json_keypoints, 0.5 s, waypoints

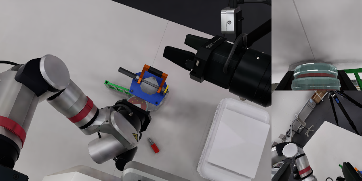R 365 -5 461, 16 94 -31, 62 -34 -71, 87. L 263 53 40, 50 -6 -87, 14 99 1, 72. Camera 165 19 1067, 15 5 -99, 33 -94 0
{"right": {"points": [345.7, -117.4, 498.4, 331.4, 13.2, 499.0, 397.8, -22.9, 423.5]}, "left": {"points": [203.6, 60.6, 143.8, 269.4, 98.4, 40.1, 256.7, 7.5, 39.7]}}

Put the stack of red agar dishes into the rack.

{"right": {"points": [345.7, -117.4, 498.4, 331.2, 13.4, 499.4, 398.3, -23.2, 423.1]}, "left": {"points": [210.8, 53.4, 143.2, 275.2, 82.3, 39.2, 265.6, 8.3, 39.5]}}
